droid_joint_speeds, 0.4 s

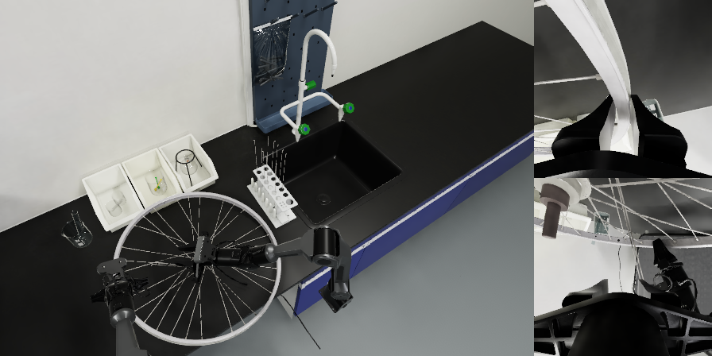R joints 51 102 -58 -1 -29 -2, 327 94 202, 64 76 -15, -77 63 -9, 41. L joints -5 87 -58 15 35 -6, 377 304 133, 61 7 -79, 13 97 19, 14. Camera -236 142 1235, 51 -34 -79, -56 -83 0

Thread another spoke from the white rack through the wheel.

[0.01, -0.41, 0.53, 0.03, -0.21, 0.04, 0.52, 0.00, 0.00, 0.00, 0.00, 0.00, 0.00, 0.89]
